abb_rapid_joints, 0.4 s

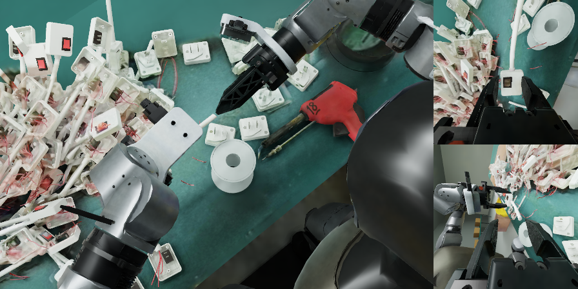R joints -57 -43 33 24 97 71 30, 277 -7 144, -3 96 -29, 35 -27 -90, 46. L joints -75 69 -58 -31 -33 69 -46, 276 112 111, 24 -25 -94, -97 -16 -20, 35. Camera 63 165 770, 27 -20 -94, -62 -78 -1
T_ROB_R: MoveAbsJ [-57.5,-43.5,32.9,23.7,97.5,71.4,30.1], vmax, fine, tool0;
T_ROB_R: g_MoveTo 45.9;
T_ROB_L: MoveAbsJ [-74.8,68.8,-57.7,-30.7,-33.0,69.2,-46.3], vmax, fine, tool0;
T_ROB_L: g_MoveTo 35.3;

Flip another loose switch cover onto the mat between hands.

T_ROB_R: MoveAbsJ [-54.9,-38.3,28.8,23.6,95.3,71.3,26.6], vmax, fine, tool0;
T_ROB_R: g_MoveTo 46.4;
T_ROB_L: MoveAbsJ [-70.7,73.3,-52.5,-36.1,-35.7,68.5,-42.5], vmax, fine, tool0;
T_ROB_L: g_MoveTo 28.9;
